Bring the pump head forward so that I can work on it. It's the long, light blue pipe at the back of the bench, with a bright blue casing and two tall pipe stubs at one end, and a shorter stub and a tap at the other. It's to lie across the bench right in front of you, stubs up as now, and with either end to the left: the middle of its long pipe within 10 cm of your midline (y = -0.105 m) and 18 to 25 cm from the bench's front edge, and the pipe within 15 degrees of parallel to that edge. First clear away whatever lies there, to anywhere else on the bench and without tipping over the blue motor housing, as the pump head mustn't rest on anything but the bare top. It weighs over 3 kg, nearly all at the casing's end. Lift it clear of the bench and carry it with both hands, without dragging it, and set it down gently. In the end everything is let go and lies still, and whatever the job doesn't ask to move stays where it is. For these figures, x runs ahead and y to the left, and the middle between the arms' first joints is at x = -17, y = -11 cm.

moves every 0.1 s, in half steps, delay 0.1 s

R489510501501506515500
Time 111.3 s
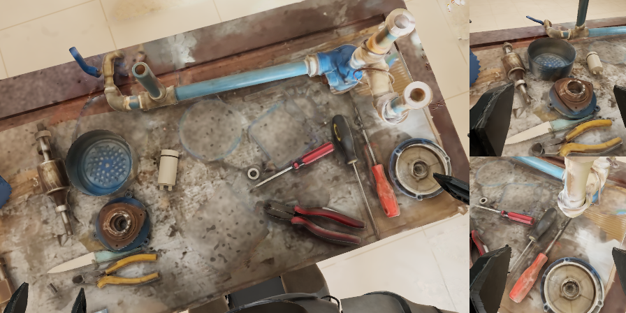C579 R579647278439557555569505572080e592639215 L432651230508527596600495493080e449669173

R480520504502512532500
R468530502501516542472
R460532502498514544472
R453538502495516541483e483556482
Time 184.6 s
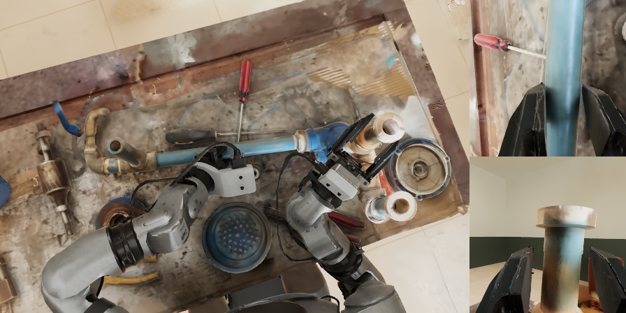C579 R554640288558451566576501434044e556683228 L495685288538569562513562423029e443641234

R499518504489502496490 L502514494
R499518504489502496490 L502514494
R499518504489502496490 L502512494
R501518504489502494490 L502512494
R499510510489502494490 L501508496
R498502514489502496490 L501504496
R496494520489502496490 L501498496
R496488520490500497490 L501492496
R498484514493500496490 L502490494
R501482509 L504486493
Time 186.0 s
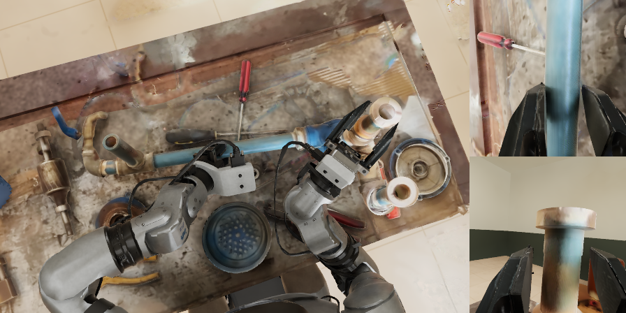C579 R552637292556454569576495435044e553682233 L494683288537570561514561422028e443639234

R505502497 L511498487
R505506497 L508500488
R505512497 L509506492
R505512497e501502490 L509506492e500506500
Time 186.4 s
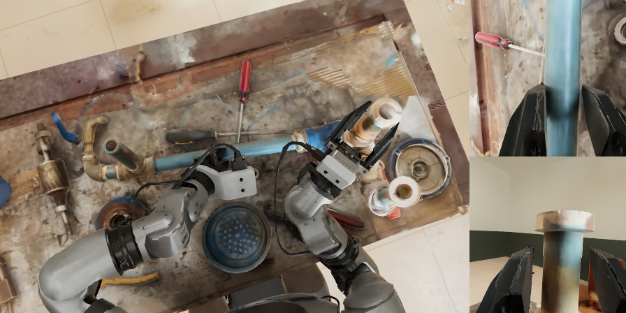C579 R552637292556453569576496435043e553683233 L495683286536570561514561422028e442639234

R505514497e502502488 L510508495
R505510497 L509502499
R506512496 L509504497
R506516494 L508508496
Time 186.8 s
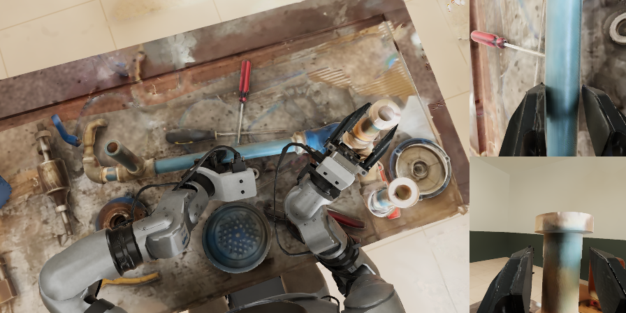C579 R552638292556453568576497435043e553683231 L494684286536570561514561422028e442640234

R506516494 L508508496
R506518496 L508510494
R506520496494502498490 L506510494
R506522496492502498490 L504512493
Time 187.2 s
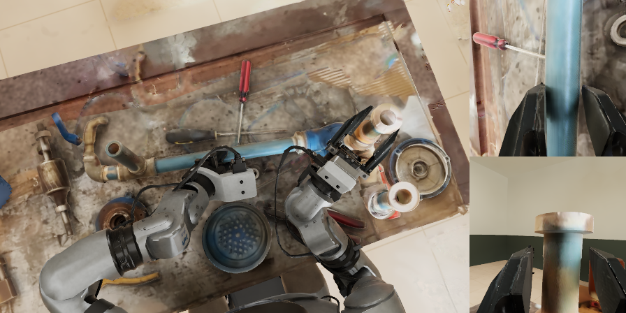C579 R553639290557452567576499435043e554683230 L495684286537569562514562423028e442640234

R504520499490502497490e506500489 L504512493e500506500
R504522501489504496490 L504512493
R504522501489504496490 L504514493
R504526501489502496490 L502514492
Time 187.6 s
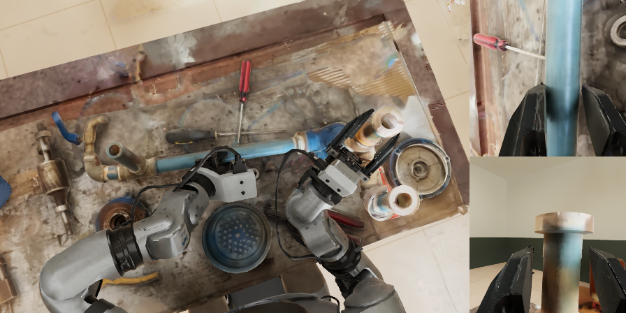C579 R553639289557451566576500435043e555683229 L495684286537569562514562423028e442640233

R504528501489502496490 L503516490
R506530502487502496490 L503518490
R505532504486504498490 L503518490
R504532506484504497490e506500487 L501518490e500508500
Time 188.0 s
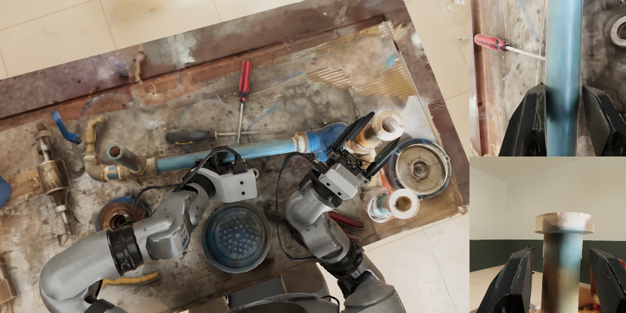C579 R553639289557450565576502435043e556683228 L495684286537568563514563423028e442641233

R504532506484504497490 L501518490494500500490
R504534508482504496490 L501520490494500500490
R506538508482504496490 L502522488494500500490
R505540510482504496490 L500524487494500500490
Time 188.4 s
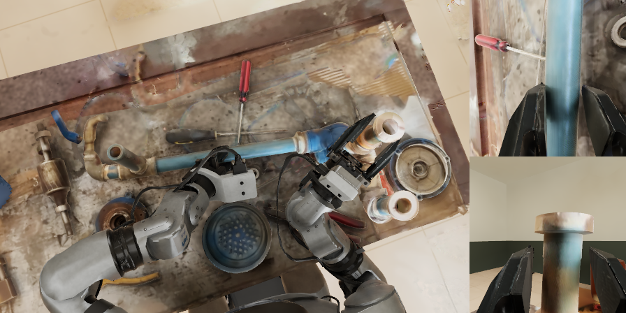C579 R554639288557449564576503435043e556683228 L495684286538568563514563424028e442641233

R505542510480504496490 L500524487494500500490
R505542512480504496490 L500524487492502499490
R505542512478504495490 L500524487492502499490
R505542512477504494490 L500524487492502499490
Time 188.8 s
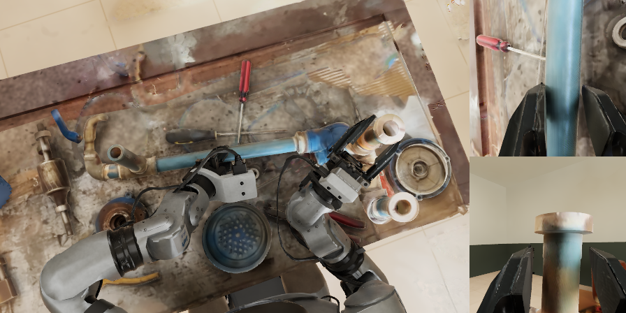C579 R554639287557447563576505435043e557683227 L495684286538567564514564424028e442641233

R504540514476504496490 L500524487491500501490
R504540514476504496490 L500524487491500501490
R504540514476504496490 L498524487491500501490
R505538512478504495490 L500524487491500501490
R503534511480504496490 L500524487491500501490
R503526509480504496490 L498524487491500501490
R504518508480504496490 L500524487491500501490
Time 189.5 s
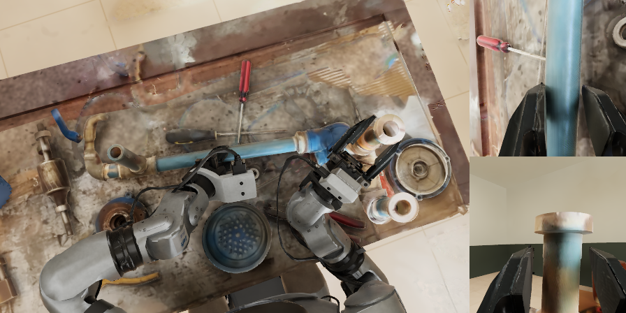C579 R554639287557447563576505436043e557683227 L495684287538567564514564425028e442641233

R506520508480504496522 L500524487491500501520
R504522508482504496522 L498524487491500501520
R502520507488502498518 L496526486489500501517
R508506496 L477546480480494508500
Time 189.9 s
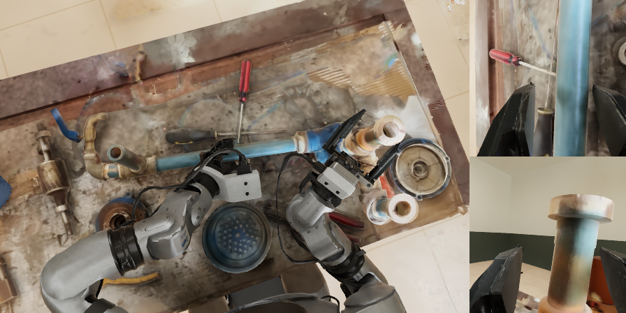C579 R553642289555452569577496436062e557683227 L499681288543562566514567427047e442641234

R508506496 L475550479480494510500
R508504496 L475550479480492510500
R508504496 L483538482484496505500
R501486492508504494500 L486514479489498503500
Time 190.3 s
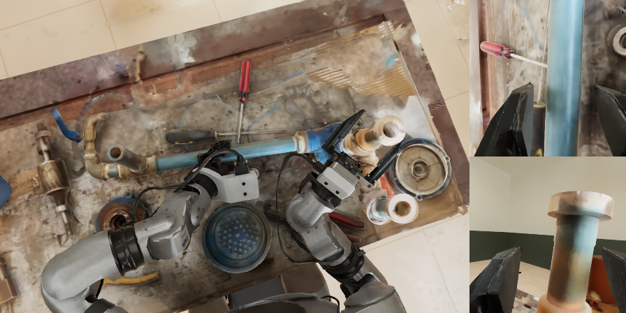C579 R553643289555453569576496436064e557683227 L496685286540566564514564425048e442641233

R492470485514502488500 L487494477
R486454479523502482500 L485474470
R481452475525500481500 L484462465
R481450473525500481500e503498505 L481452460
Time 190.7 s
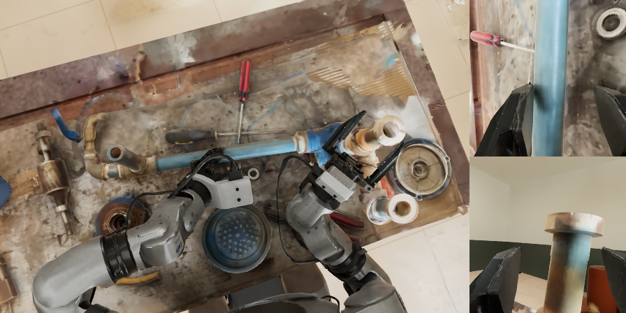C579 R552638287552444564576495435064e558682227 L493683282538569562514562423048e440639230

R480452472526500479500e503498503 L480448458
R478452470528500480500 L486450458
R476454469526500479500 L487456462
R480468477518500485500 L495472475
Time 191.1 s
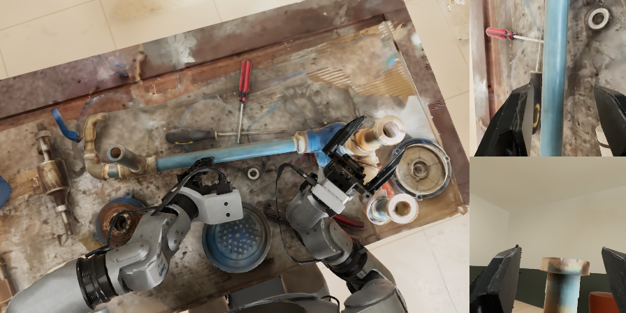C579 R549631283546430555575497434064e559682229 L489674276538568562514562423048e436634224

R488480486511500491500 L496488486
R493486489508500494500 L500496494
R495488490508500494500 L497496497
R495488490508500494500 L497496497
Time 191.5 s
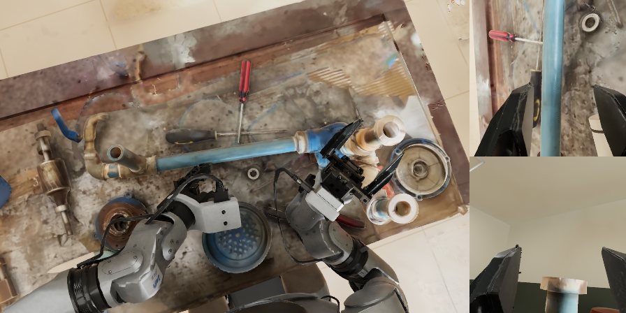C579 R547628281542425551575497434064e560681230 L489671273539569561513562422048e435632221

R495488490508502494500 L497496497
R492488491508502494500 L497496497
R492488491508502494500 L494496498
R494490492506500494500e497502497 L494496498
